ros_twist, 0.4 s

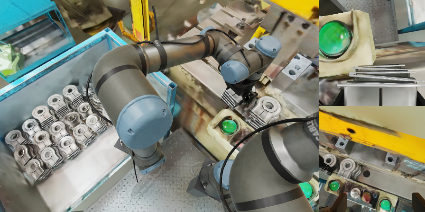R 147 -451 1026, 49 -1 -87, -2 -100 0, 88. L 335 -135 517, -3 1 -100, 49 87 -1, 85. Camera -212 -20 1261, 42 20 -89, 45 -89 1

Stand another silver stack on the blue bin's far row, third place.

right_twist: {linear: {x: 0.000, y: 0.000, z: 0.000}, angular: {x: 0.00, y: 0.00, z: 0.00}}
right_gripper: {position: 0.088}
left_twist: {linear: {x: -0.126, y: 0.229, z: 0.042}, angular: {x: 0.00, y: -0.01, z: 1.26}}
left_gripper: {position: 0.044}
